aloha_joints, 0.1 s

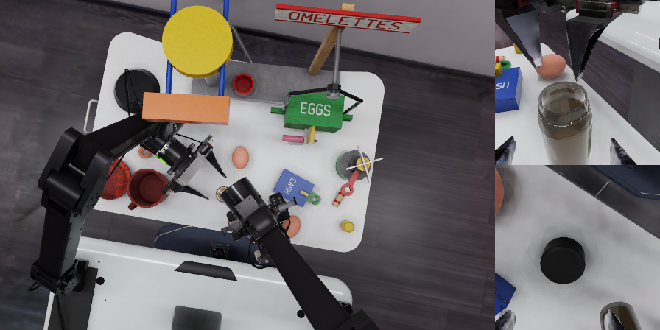R joints 47 99 56 -45 2 -164, 203 -96 76, 3 1 -100, -51 86 -1, 57. L joints -23 139 81 -63 75 124, 249 16 80, -50 -84 -20, -86 52 -2, 63. Camera 262 -67 999, 5 1 -100, 16 -99 0
[-0.394, 2.418, 1.418, -1.095, 1.315, 2.164, 0.72, 0.828, 1.732, 0.972, -0.777, 0.032, -2.855, 0.65]

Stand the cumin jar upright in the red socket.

[-0.396, 2.414, 1.414, -1.119, 1.336, 2.167, 0.70, 0.839, 1.734, 0.965, -0.800, 0.026, -2.861, 0.64]
